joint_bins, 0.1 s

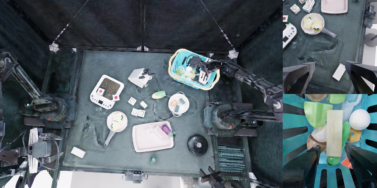R joints -68 -12 51 23 39 -63, 238 -317 65, 11 31 -94, 93 -37 -1, 37. L joints -78 -27 30 32 88 -92, -181 315 254, 13 -52 -85, -98 -21 -2, 51. Camera -141 -20 935, 28 2 -96, 5 -100 0

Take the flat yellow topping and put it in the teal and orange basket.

126 121 124 124 139 132 184 128 128 128 128 128 128 253
